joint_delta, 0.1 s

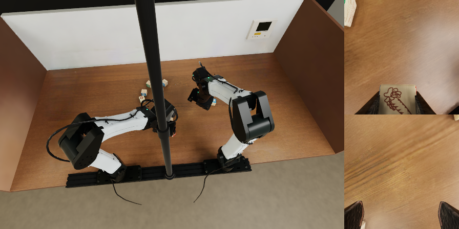R joints 14 87 58 -42 0 47, 315 -163 101, 28 7 -96, -50 -84 -21, 69. L joints -51 83 45 -29 10 -29, 176 -11 81, 11 -41 -90, -42 -84 33, 30. Camera -196 8 865, 51 -3 -86, -9 -100 -1

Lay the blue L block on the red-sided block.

R436378310730613299501 L553565617399562391489
